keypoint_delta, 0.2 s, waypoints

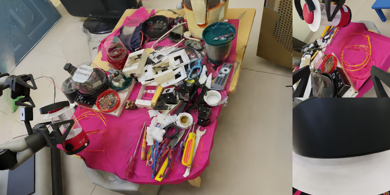R -473 536 313, 43 51 75, 90 -34 -29, 75. L -670 544 462, 76 31 -57, -59 69 -41, 89. Camera 721, -27 80 53, 95 32 0

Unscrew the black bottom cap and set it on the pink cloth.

R484496494532453508461489526 L513517481504473484504495513
